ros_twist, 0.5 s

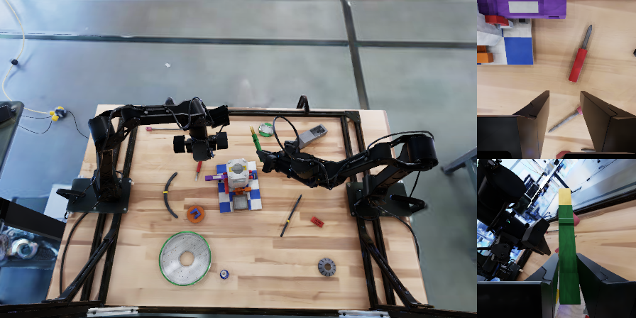R 117 -71 153, 57 78 -25, 44 -55 -71, 16. L 151 135 79, -7 -1 -100, -11 99 0, 30. Camera -314 6 1024, 42 0 -91, 1 -100 1

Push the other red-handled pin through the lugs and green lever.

right_twist: {linear: {x: 0.000, y: 0.000, z: 0.000}, angular: {x: 0.00, y: 0.00, z: 0.00}}
right_gripper: {position: 0.000}
left_twist: {linear: {x: 0.003, y: 0.014, z: -0.013}, angular: {x: 0.01, y: 0.07, z: -0.30}}
left_gripper: {position: 0.031}
